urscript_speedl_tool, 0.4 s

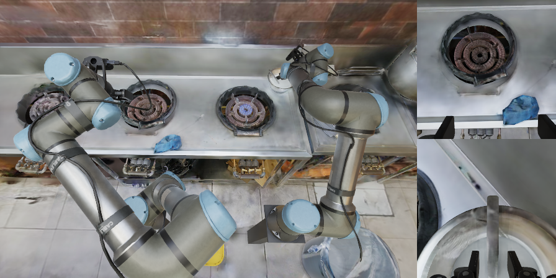R 430 962 972, -45 83 33, 60 0 80, 33. L -344 635 522, 1 89 45, 100 0 -2, 88. Camera 1051, 0 87 49, 100 0 0

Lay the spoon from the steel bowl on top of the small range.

speedl(in_tool([0.000, 0.000, 0.059, 0.00, 0.00, 0.00]), a=5) # right
rq_move(169) # right
speedl(in_tool([0.000, 0.000, 0.000, 0.00, 0.00, 0.00]), a=5) # left
rq_move(0) # left
